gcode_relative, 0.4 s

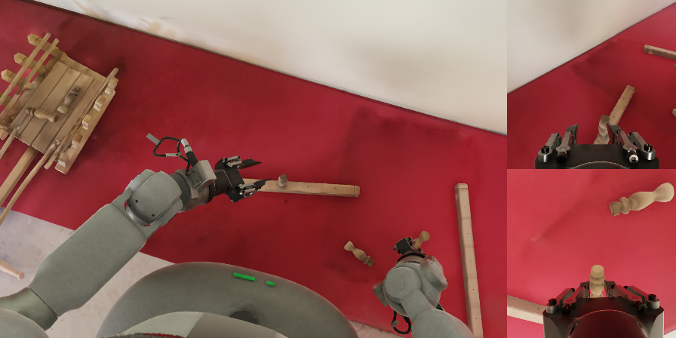R 384 -322 41, 45 -18 -87, 57 81 12, 20. L 425 59 142, 52 -54 -66, -71 -70 1, 41. Camera 129 -10 1250, 26 8 -96, 29 -96 0

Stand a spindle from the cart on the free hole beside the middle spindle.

T1 G91 G1 X22.2 Y96.3 Z20.6 A24.0 B14.6 C-23.7 S0.0
T2 G91 G1 X8.2 Y111.8 Z11.0 A3.0 B6.8 C6.4 S41.7
